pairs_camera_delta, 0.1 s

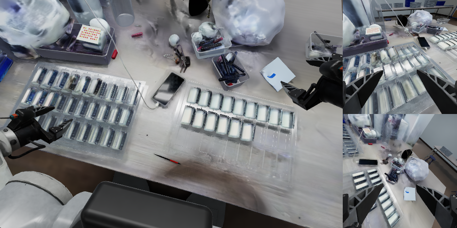R 336 -103 550, -28 -45 85, 72 -68 -12, 80. L -379 7 711, 45 -39 80, 82 53 -21, 80. Camera 815, 0 -37 -93

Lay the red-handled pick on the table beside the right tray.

R: position x=-66 y=-9 z=+24 rotation rx=-5.4 ry=+0.1 rz=-7.0
